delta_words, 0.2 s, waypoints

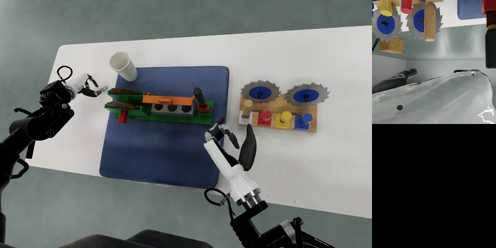R 15 503 131, 30 44 85, -94 1 33, 54, tips -36 109 225, -28 177 203, -40 120 159, -60 125 150, -80 130 142. L -512 726 359, 37 91 19, -45 0 89, 26, tips 36 124 223, 32 167 208, 41 123 159, 61 128 151, 82 135 145. Camera 745, -20 95 25, 98 20 0

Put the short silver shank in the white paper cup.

R right 0 tipaway 0 open 5t500500500i500500500 L right 2 down 4 tipaway 0 open 5t500500500i500499500
